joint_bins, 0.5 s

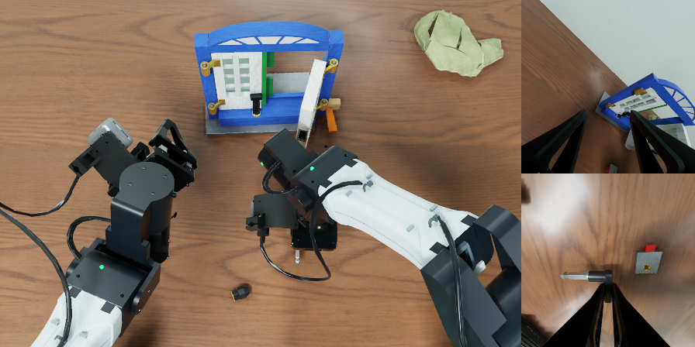R joints 40 108 66 -48 0 -48, 251 -44 42, 1 0 -100, 100 -4 1, 9. L joints -24 60 30 4 -24 -53, 336 183 210, 92 6 -39, 31 -73 61, 56. Camera 34 36 901, 34 0 -94, 0 -100 0

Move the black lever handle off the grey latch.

129 132 121 141 130 130 0 128 128 128 128 128 128 155
